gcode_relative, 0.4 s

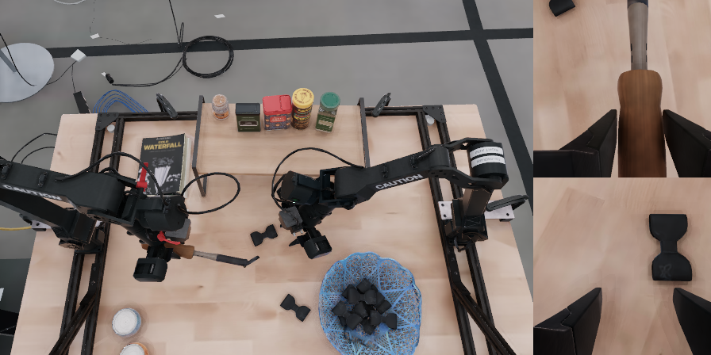R -1 -34 46, -20 47 -86, 92 38 -1, 47. L -64 213 156, -15 -34 -93, -98 14 11, 30. Camera -306 22 1033, 42 0 -91, -2 -100 0

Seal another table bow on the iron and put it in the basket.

T1 G91 G1 X12.3 Y16.3 Z-10.8 A0.0 B0.0 C-0.1 S47.7
T2 G91 G1 X0.0 Y0.0 Z0.0 A0.0 B0.0 C0.0 S0.0
